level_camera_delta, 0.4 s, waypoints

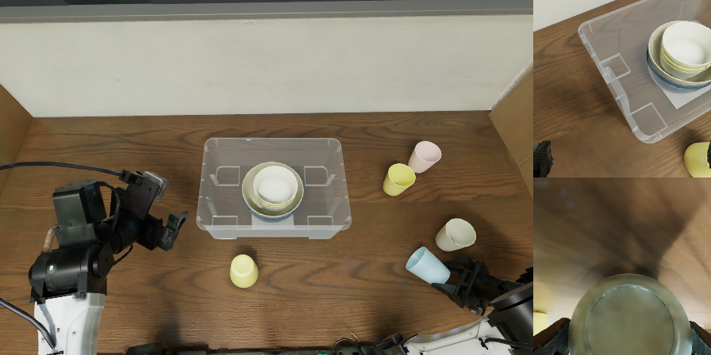R 460 845 181, -54 73 42, -61 1 -79, 61. L -201 596 264, 36 64 68, 88 0 -47, 92. Camera 883, 1 87 49, 100 -1 0

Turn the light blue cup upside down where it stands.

R505470501501500496495 L499500500500501500501
